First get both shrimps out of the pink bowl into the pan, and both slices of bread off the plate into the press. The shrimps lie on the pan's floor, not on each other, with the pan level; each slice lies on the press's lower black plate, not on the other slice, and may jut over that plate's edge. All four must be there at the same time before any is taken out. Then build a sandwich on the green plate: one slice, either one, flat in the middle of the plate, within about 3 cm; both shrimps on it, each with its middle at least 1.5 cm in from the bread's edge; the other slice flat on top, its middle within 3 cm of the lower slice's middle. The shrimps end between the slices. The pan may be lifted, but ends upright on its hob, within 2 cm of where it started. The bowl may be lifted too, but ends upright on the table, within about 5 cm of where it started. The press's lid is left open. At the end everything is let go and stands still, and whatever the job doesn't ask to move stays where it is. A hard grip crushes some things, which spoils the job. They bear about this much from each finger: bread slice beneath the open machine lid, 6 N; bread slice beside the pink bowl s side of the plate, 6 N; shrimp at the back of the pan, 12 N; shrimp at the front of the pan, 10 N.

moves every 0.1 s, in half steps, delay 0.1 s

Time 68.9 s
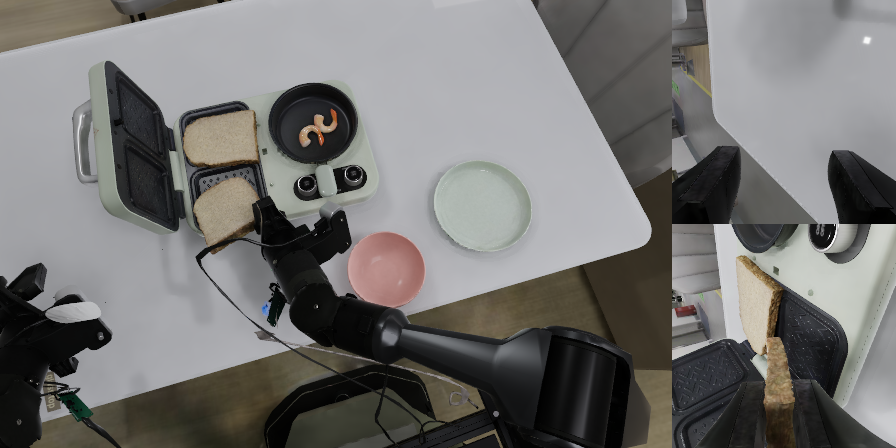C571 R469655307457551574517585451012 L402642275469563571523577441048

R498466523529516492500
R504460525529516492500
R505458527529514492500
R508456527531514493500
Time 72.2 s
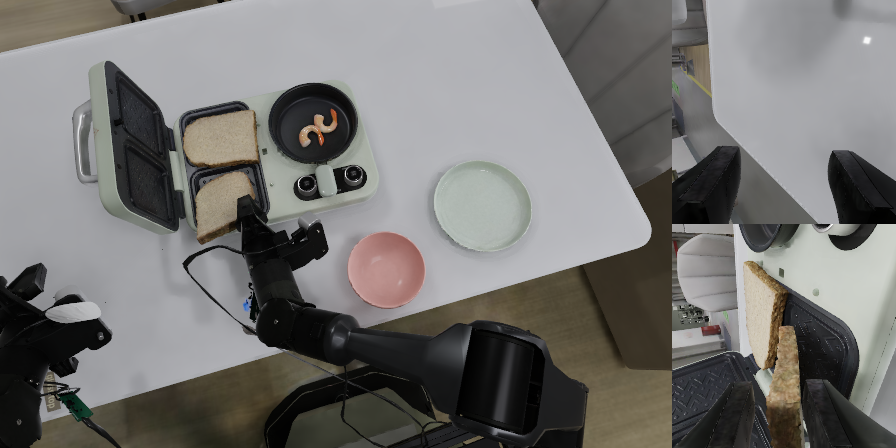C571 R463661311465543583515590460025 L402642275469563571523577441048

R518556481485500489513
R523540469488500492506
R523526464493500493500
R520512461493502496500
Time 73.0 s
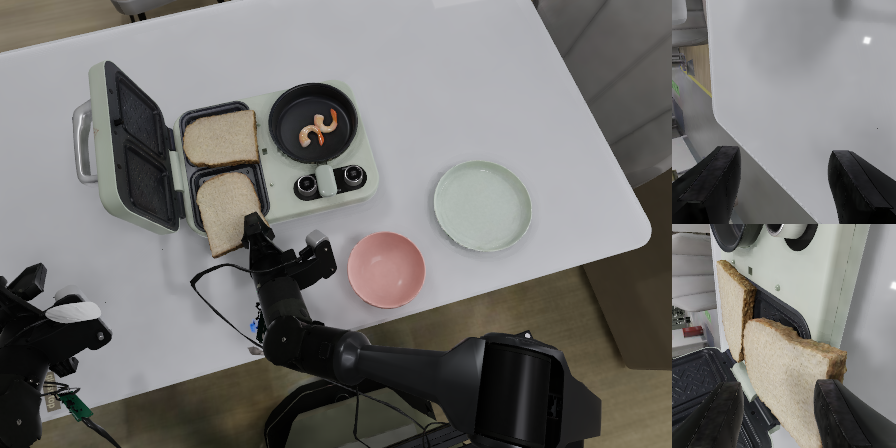C571 R467661303465548581517588455038 L402642275469563571523577441048

R515516495495502493500
R513522498495502493500
R511522497497502494500
R510520498497502494500
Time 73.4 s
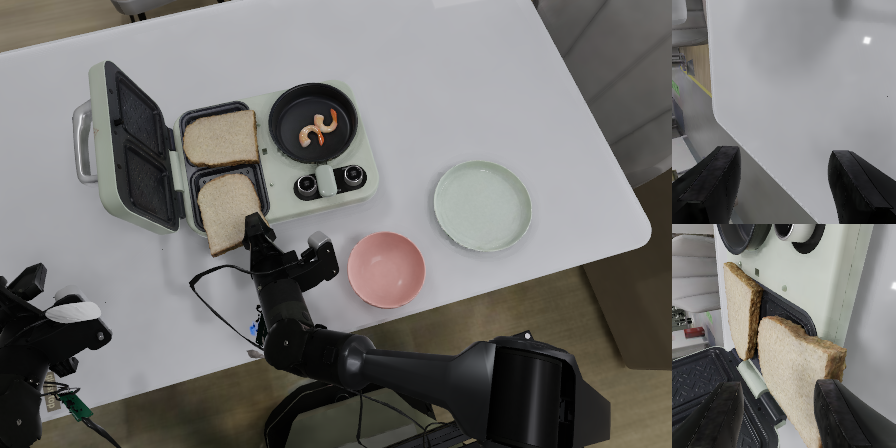C571 R468661302466549581517587454038 L402642275469563571523577441048

R508518500497502494500
R506512500
R503510500
R503508500
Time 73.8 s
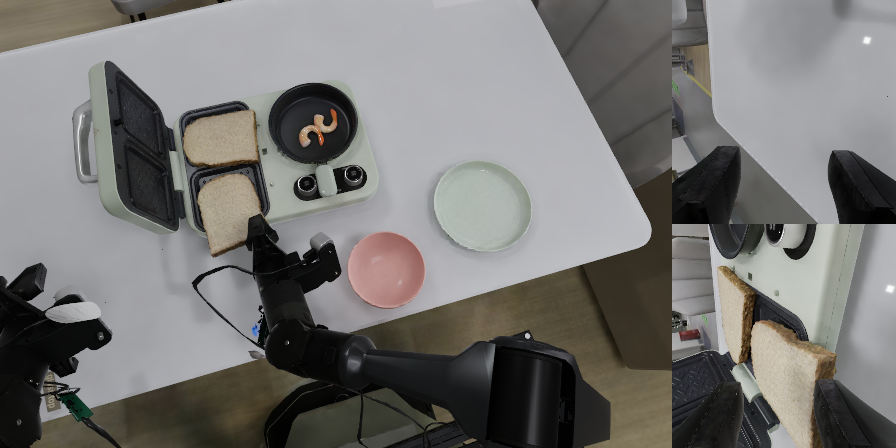C571 R469662302467550580518587453038 L402642275469563571523577441048

R501506501
R500506500
R500504500
hold
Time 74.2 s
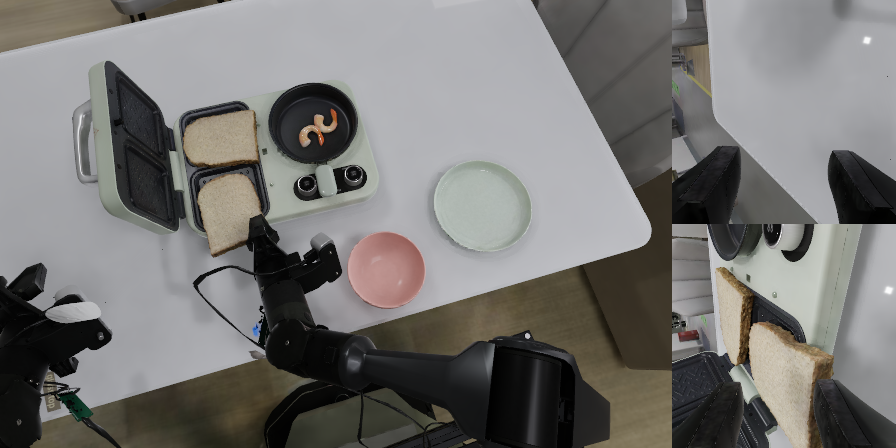C571 R469663302468550580518586453038 L402642275469563571523577441048

hold
hold
R488472508509488505500
R477444516516476509500
R465422517520464513500
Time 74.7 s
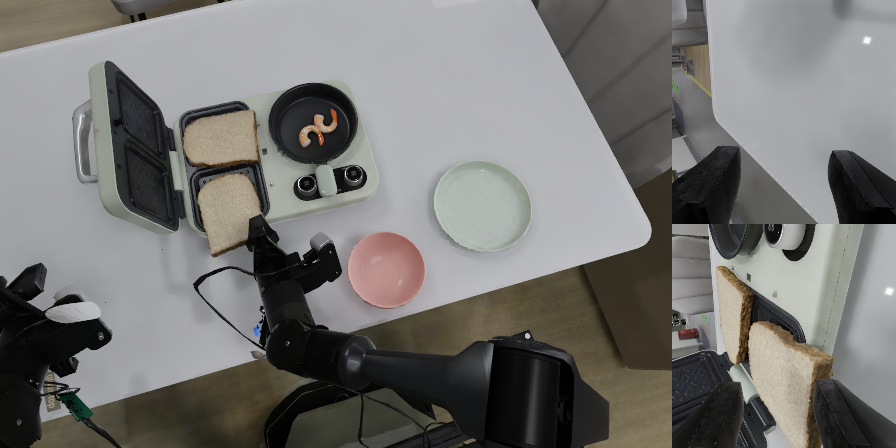C571 R468662302466549580520587455038 L402642275469563571523577441048

R463408520521460519500
R466416513516458518500
R470430505512458517500
R484460499503460508500
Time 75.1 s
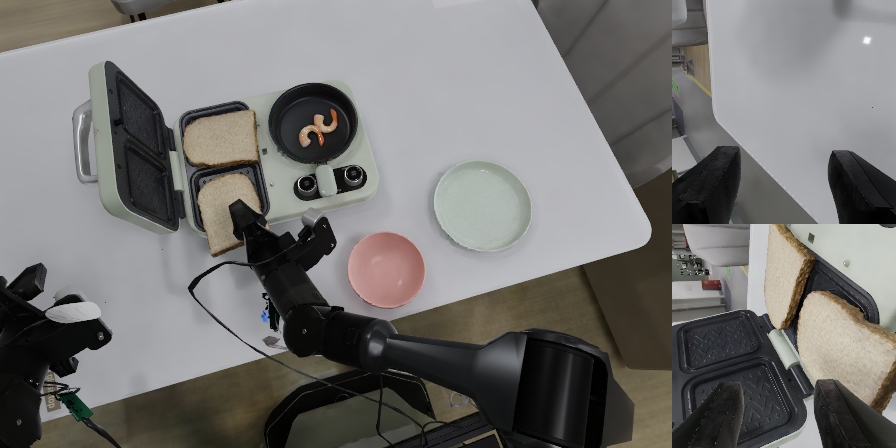C571 R462650305443537573522593470038 L402642275469563571523577441048

R497482494494462503500
R514516494486468495500
R524532495481478491500
R524528498484486491500
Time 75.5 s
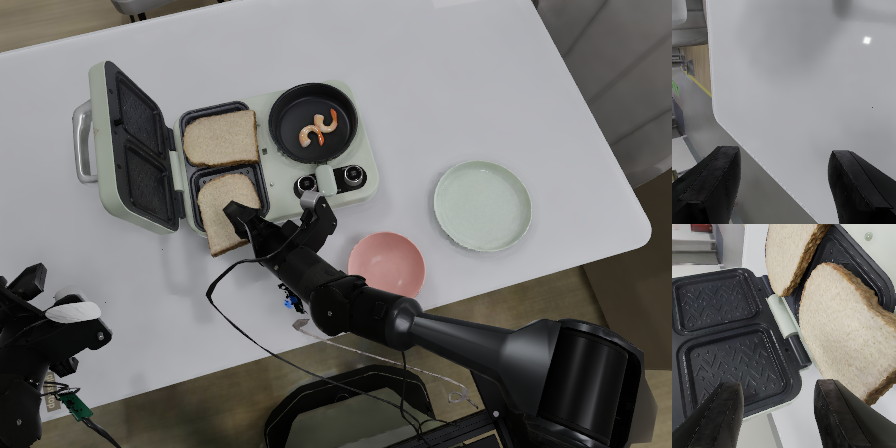C571 R462653303431542559531591471038 L402642275469563571523577441048

R524520501487494493508
R523512505489500498508
R521508506490502499500
R519502509492504500500
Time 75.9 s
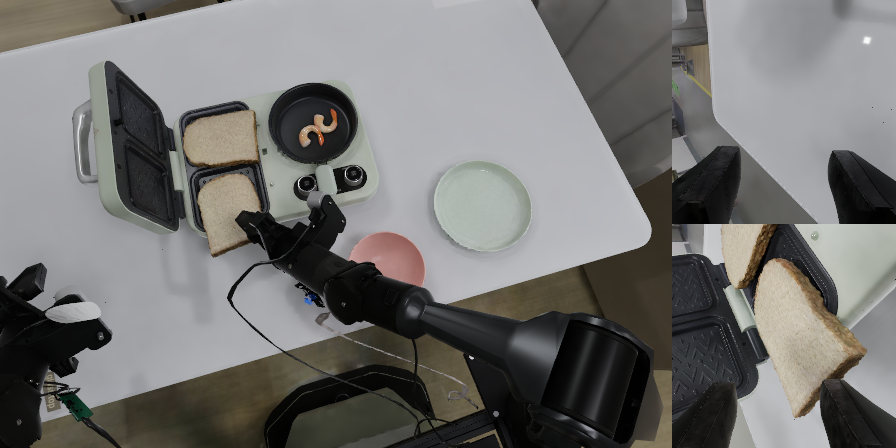C571 R466661302431553550541585467045 L402642275469563571523577441048

R516498509493504502500
R513494509493506502500
R510494510492506503500
R510494510494506503500
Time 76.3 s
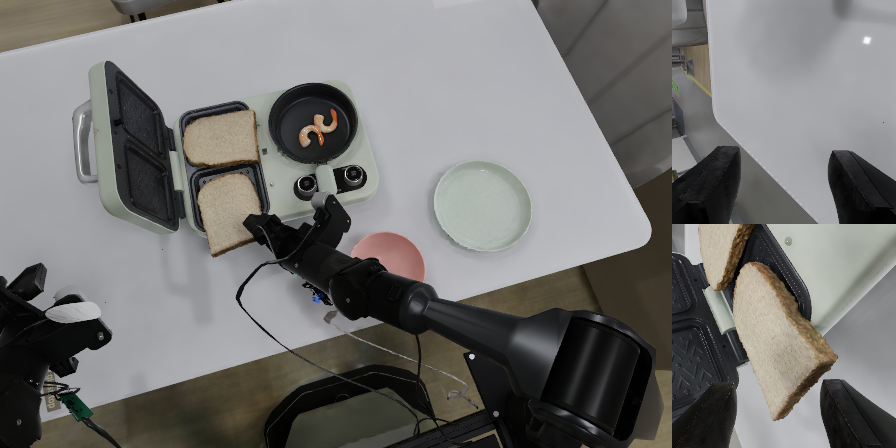C571 R467664301433556548545583465045 L402642275469563571523577441048

R512496511493506505500
R510492510494506503500
R507490510495508506500
R505486510496508507500
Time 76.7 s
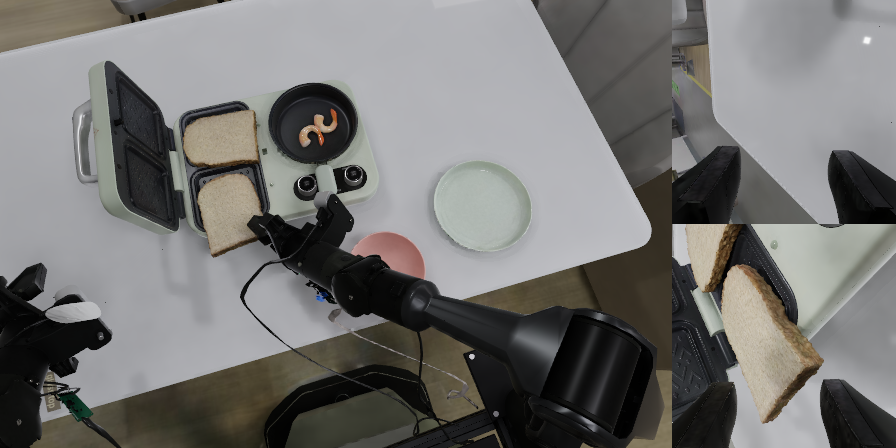C571 R469666301434559546547581464045 L402642275469563571523577441048

R502482510497508509500
R502482510497508509500
R503482511497508509500
R502484510499508507500
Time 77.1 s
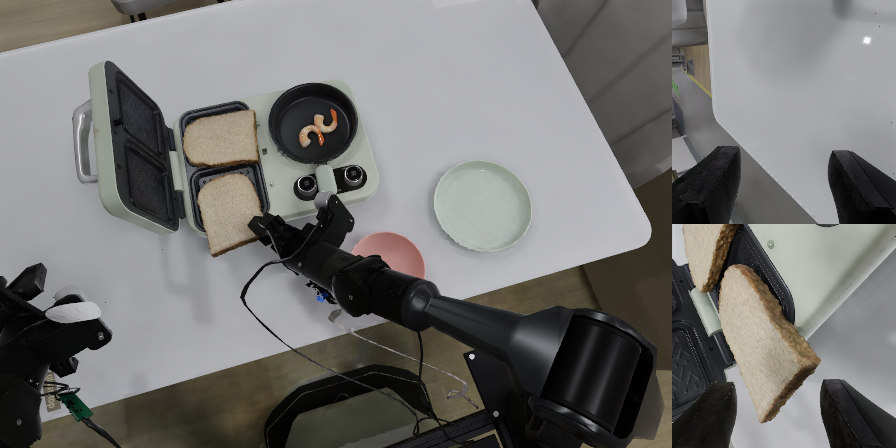C571 R469666301434559546546581463045 L402642275469563571523577441048

R500486508497506506500
R500490506
R499492504
R497492503
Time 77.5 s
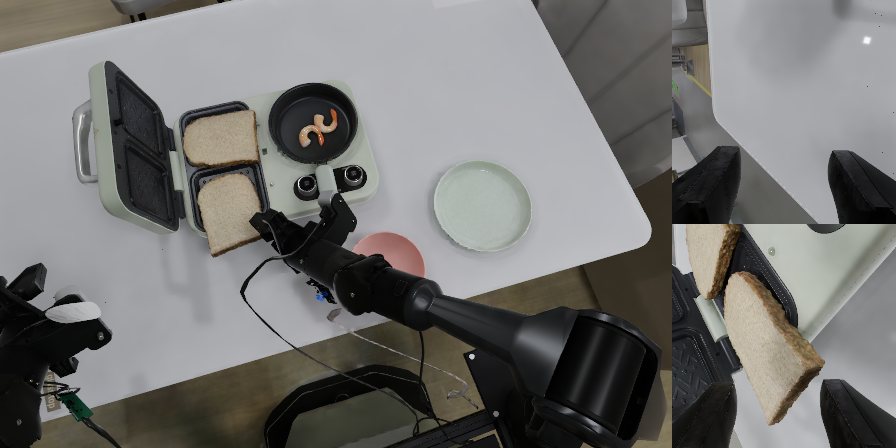C571 R470665302434558547543581460045 L402642275469563571523577441048

R497494503
R497496503
R499496501
hold
hold
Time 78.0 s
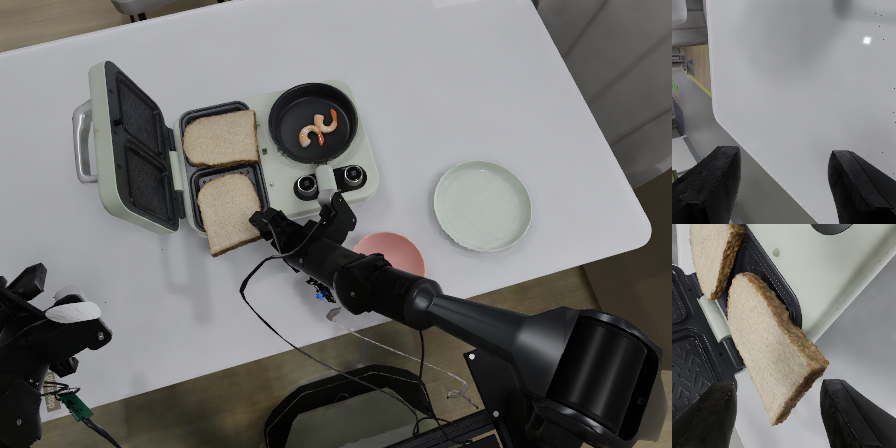C571 R469664302433558547543581461045 L402642275469563571523577441048

R494518503503500500500
R492536506
R486544509
R483550509
R483542512
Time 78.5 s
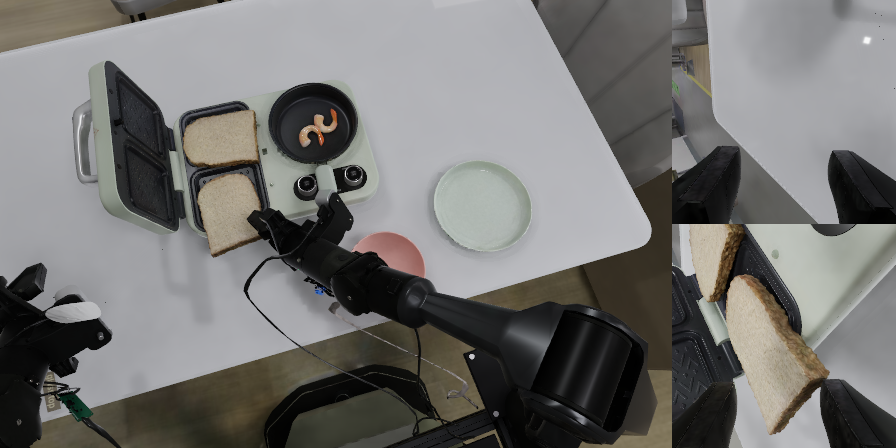C571 R468667304433557548542582462045 L402642275469563571523577441048

R481530515
R481524515
R482522516
R485518513
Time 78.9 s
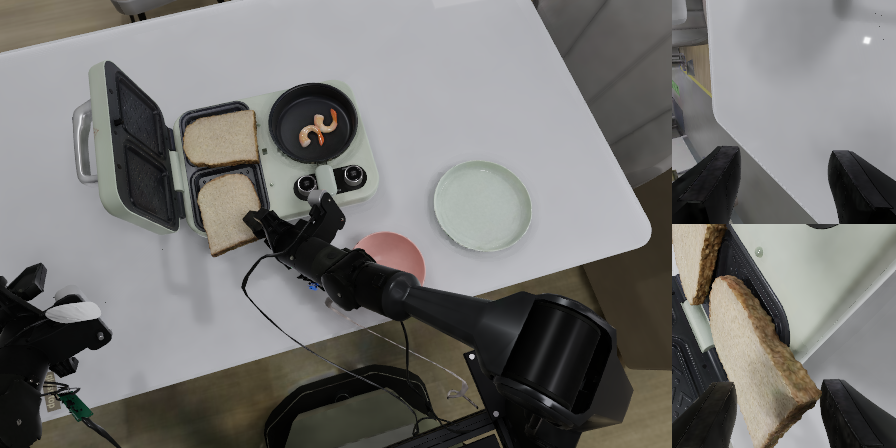C571 R465672305433558548543582462045 L402642275469563571523577441048

R489514512
R493508507504500504500
R496504504507500507500
R499496501513500515487
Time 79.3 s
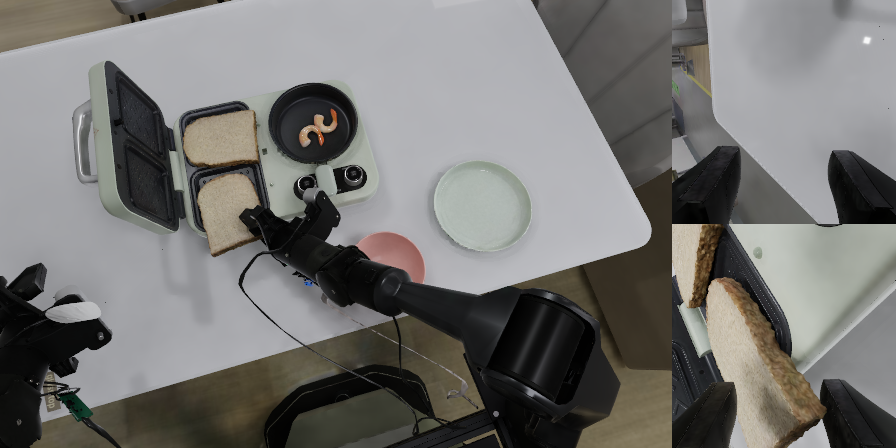C571 R463673307433556548542583463045 L402642275469563571523577441048

R504494498518502522487
R504488496524502530487
R501480496527500536492
R498478496525500534500
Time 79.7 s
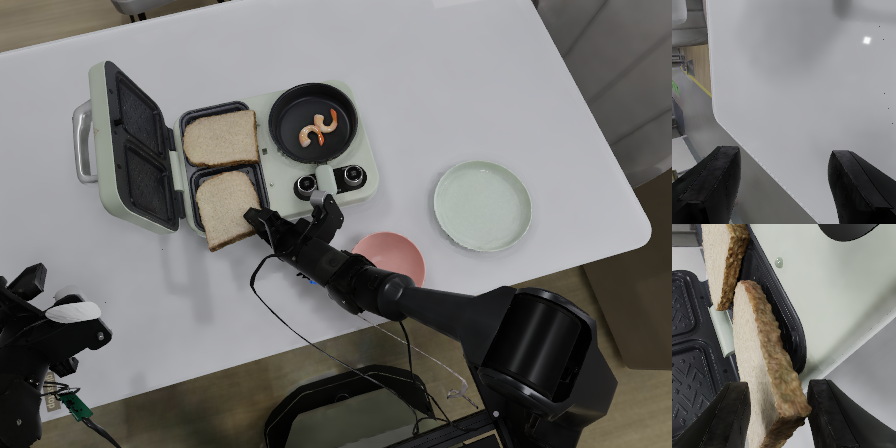C571 R464670308428542555531590471028 L402642275469563571523577441048

R497480494524500530500
R498486493516500521500
R500492492510498512500
R497498489505498507485
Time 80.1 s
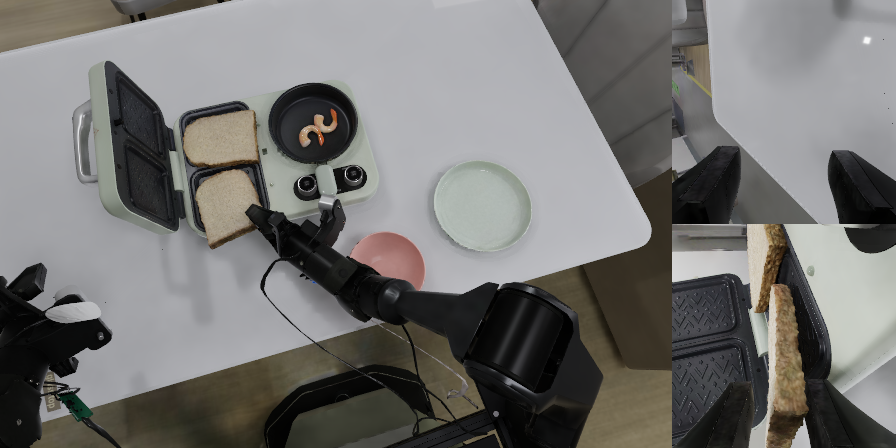C571 R464667310424525559518597481026 L402642275469563571523577441048

R497500489503498503485
R498492490503498503493
R498482490
R500464492
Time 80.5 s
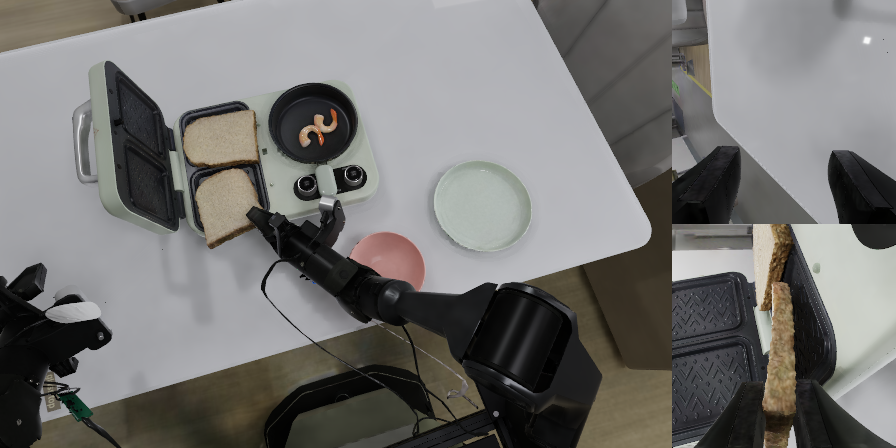C571 R464666309423524559516597482012 L402642275469563571523577441048

R500446492
R498456493
R498472496
R497484497
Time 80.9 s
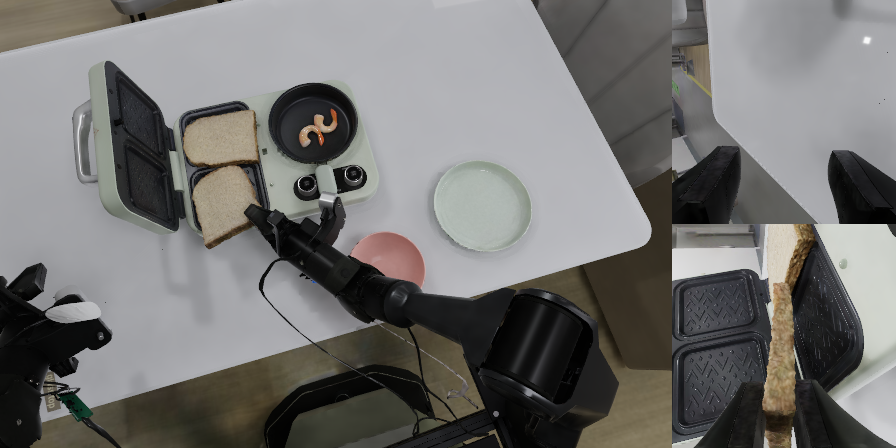C571 R464662308423524559517597482012 L402642275469563571523577441048

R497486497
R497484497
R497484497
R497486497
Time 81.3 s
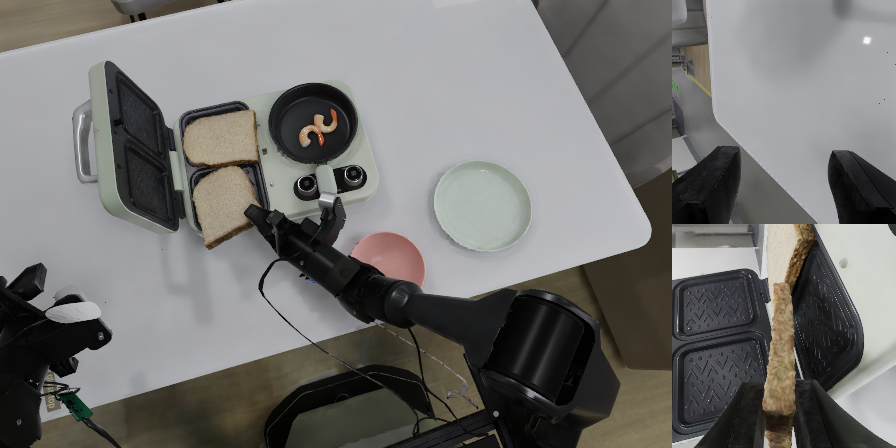C571 R464661308423524559517597482012 L402642275469563571523577441048

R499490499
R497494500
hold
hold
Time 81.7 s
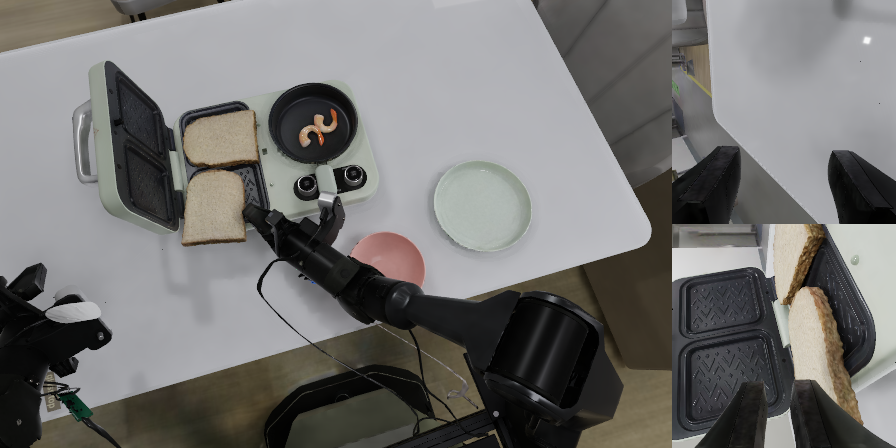C571 R464660308422523559516597483012 L402642275469563571523577441048

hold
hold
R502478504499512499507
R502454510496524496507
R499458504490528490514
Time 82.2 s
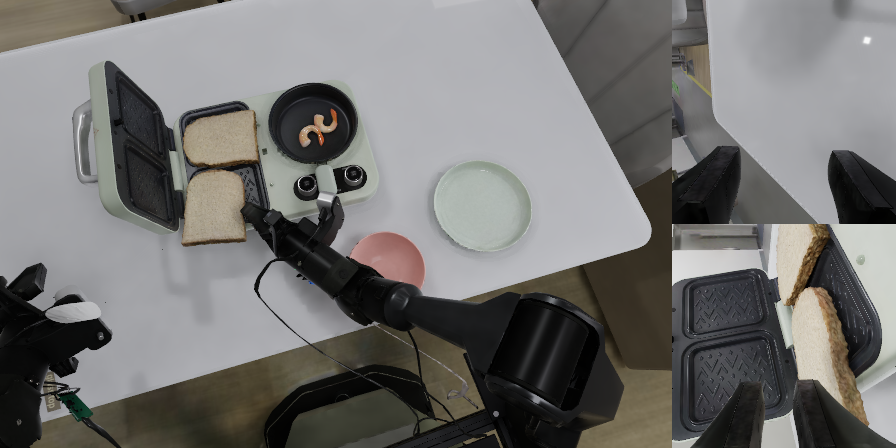C571 R463656309426523563515597483018 L402642275469563571523577441048

R498474496485526486511
R492514476478516480512
R489540465475506477508
R487542466479500481500
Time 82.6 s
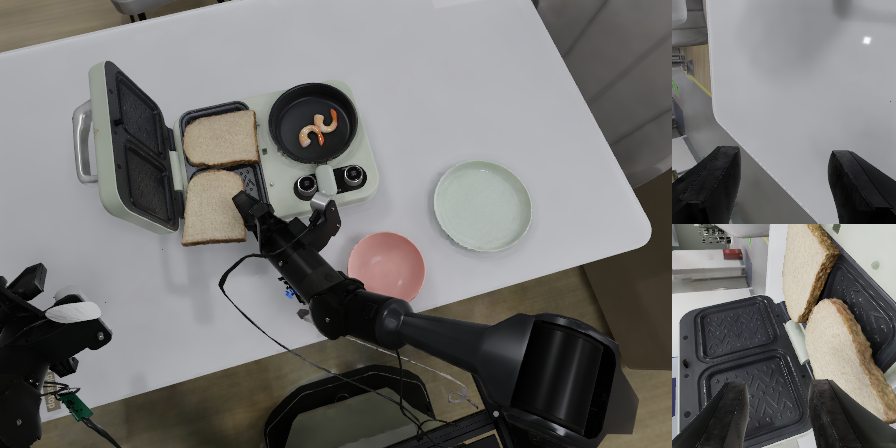C571 R463654308437533571518594472035 L402642275469563571523577441048

R486542468484494482507
R483540471487492485506
R482544470488490486500
R483544471488490486500
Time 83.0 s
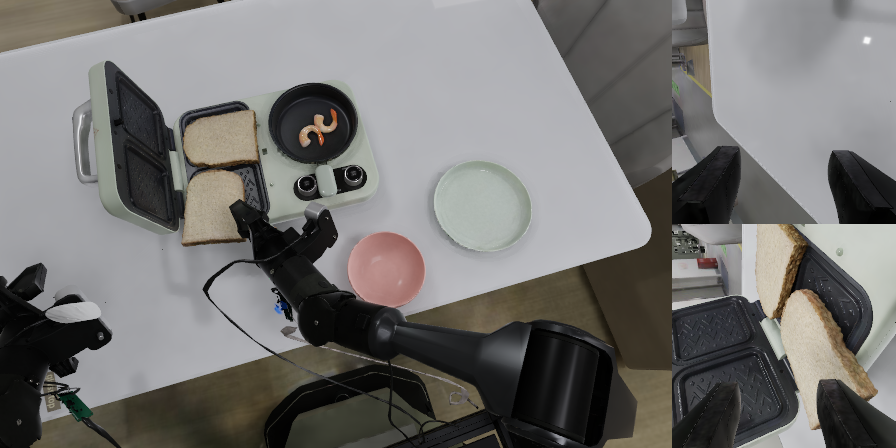C571 R462656305440540570522592466041 L402642275469563571523577441048

R483544474490488488500
R483540474490488488500
R482538472490488488500
R482538472490488488500
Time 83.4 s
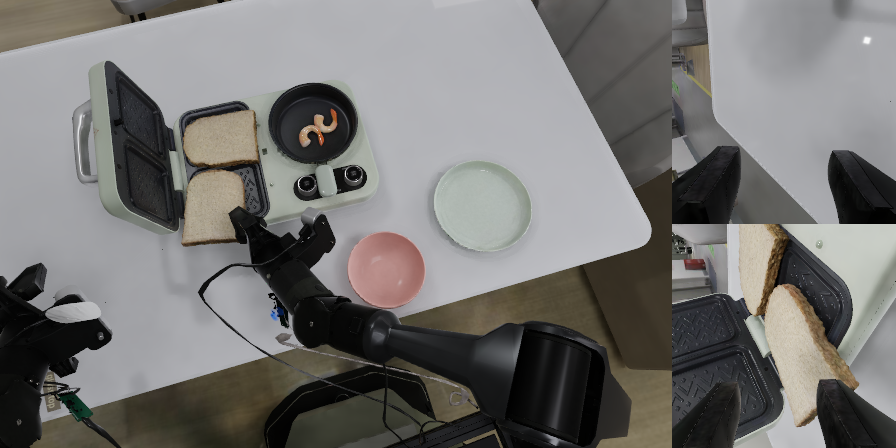C571 R462659303442544568525590463041 L402642275469563571523577441048

R482538472490486490500
R484534477493486493500
R485528478494486495500
R486526479494488495500
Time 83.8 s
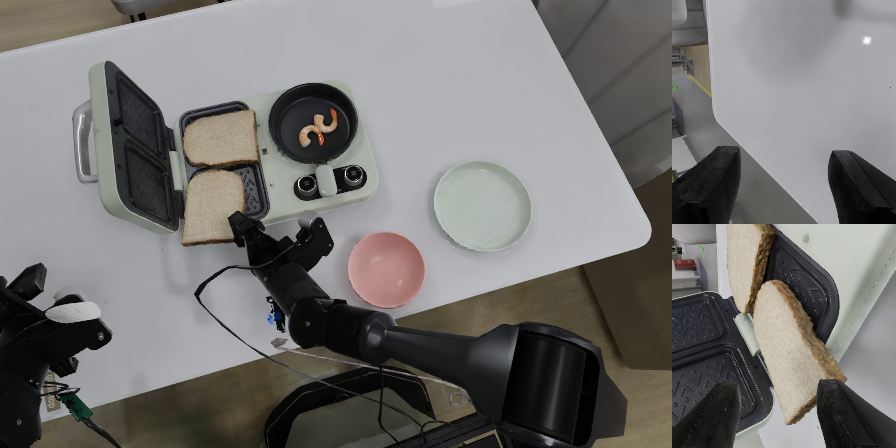C571 R461661302443547567527588461041 L402642275469563571523577441048

R486524479494488495500
R486524479494488495500
R485524481494488495500
R488520483497488494500
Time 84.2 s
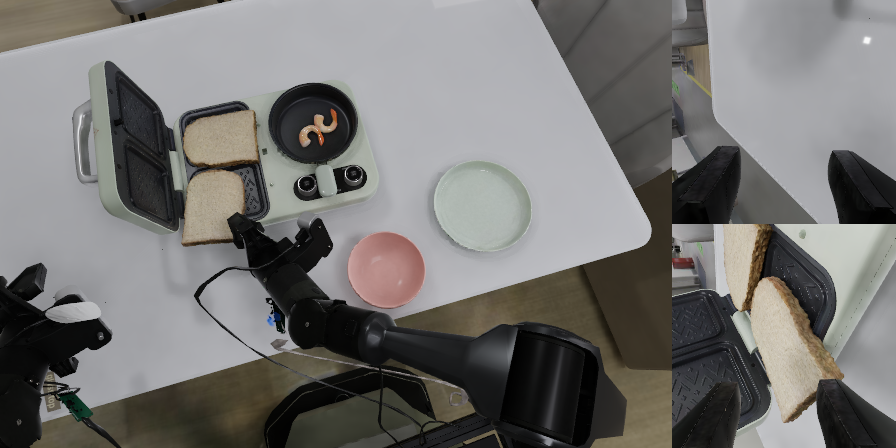C571 R461662302442548566527588460041 L402642275469563571523577441048

R492514488498492496500
R495506493
hold
hold
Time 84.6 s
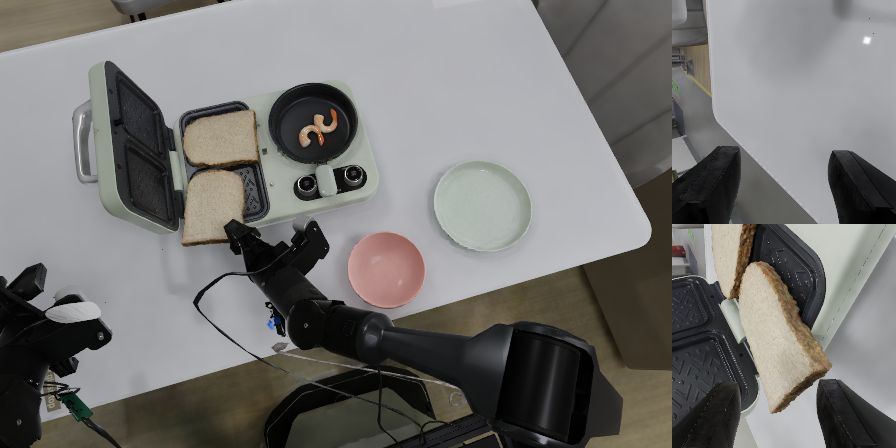C571 R459664300441550563531587460041 L402642275469563571523577441048

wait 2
R497518506
R495536509
R489540515
R488532519
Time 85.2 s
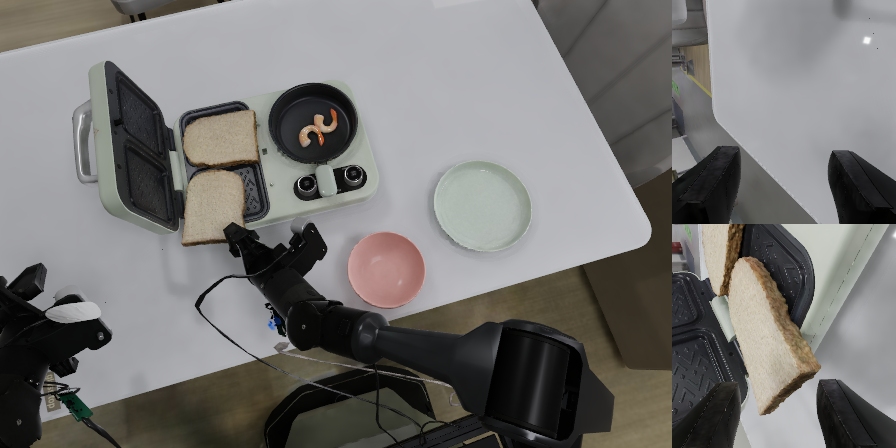C571 R458668299440551562532586461041 L402642275469563571523577441048

R487516523
R486504530500504506500
R486500533500504506500
R487500532500506506500
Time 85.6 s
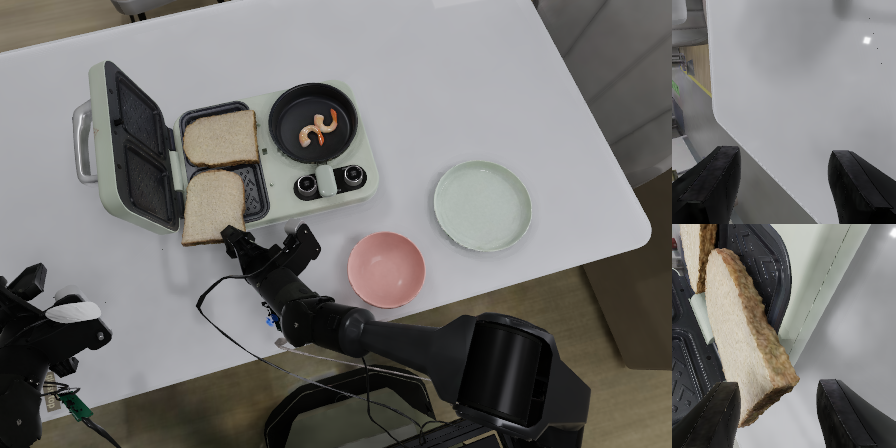C571 R455673301440552561534586461041 L402642275469563571523577441048

R490500529500506506500
R491498527500506506500
R495490523502504507500
R498486520505504507500
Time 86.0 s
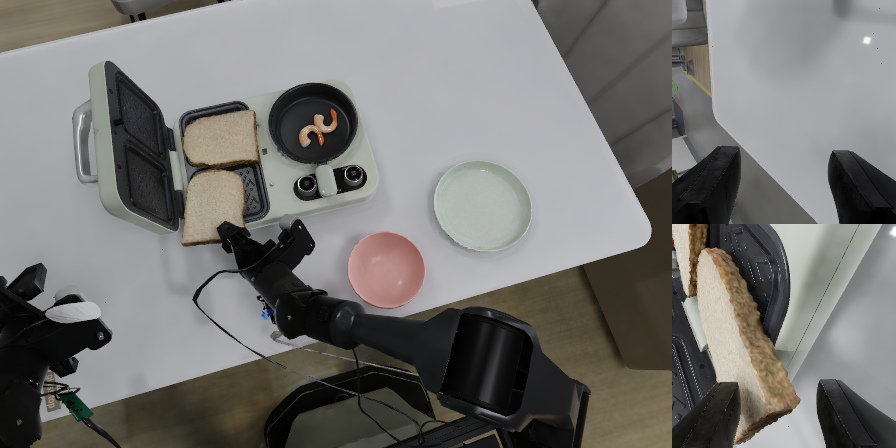C571 R453676303440552561533586460041 L402642275469563571523577441048

R501476517509506514492
R503470517515506519492
R506460517525508526489
R508456515531508531492
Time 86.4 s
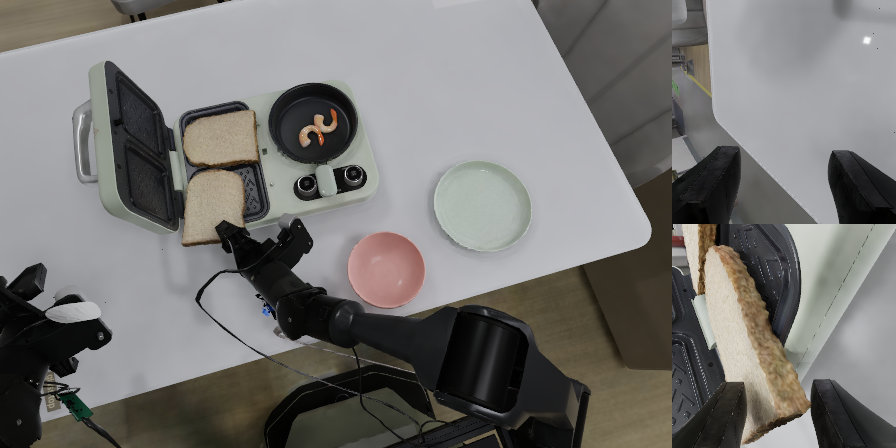C571 R452674304437546563529589464032 L402642275469563571523577441048

R508454515531508531500
R505452513528508532500
R505456513522506526500
R506460511518506519500
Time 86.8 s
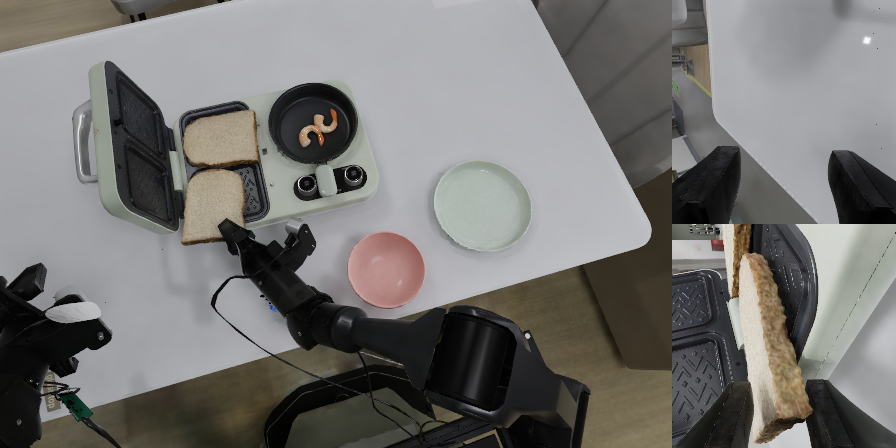C571 R452671305433529569517596476027 L402642275469563571523577441048

R506464511512506514484
R506466511509506511484
R506458511507506510492
R507448510507506510500
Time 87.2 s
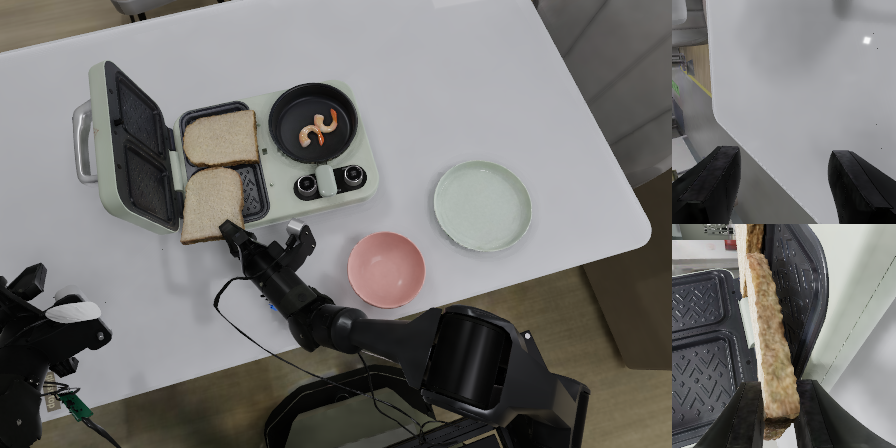C571 R452671305433527569516596478013 L402642275469563571523577441048

R507430510507506510500
R509414511506506511500
R509424511506506511500
R506440511506508511500
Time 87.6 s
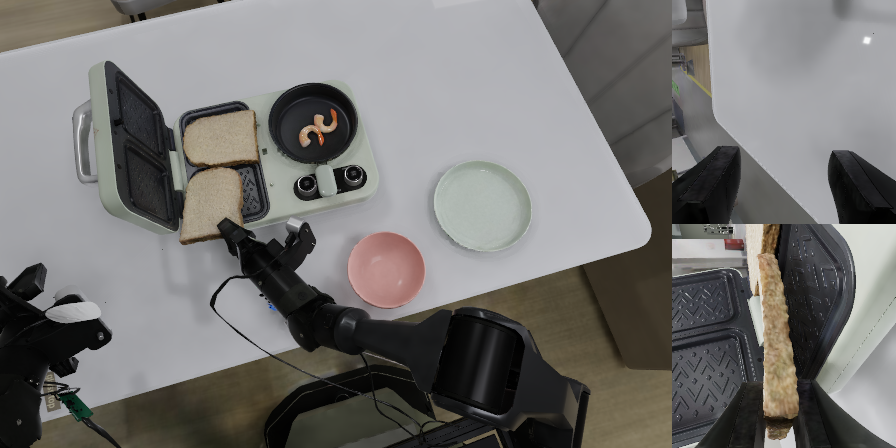C571 R453667305433527569516596478012 L402642275469563571523577441048

R505452513506508511500
R505456513506506511500
R505454513508506512500
R503454511508506512500
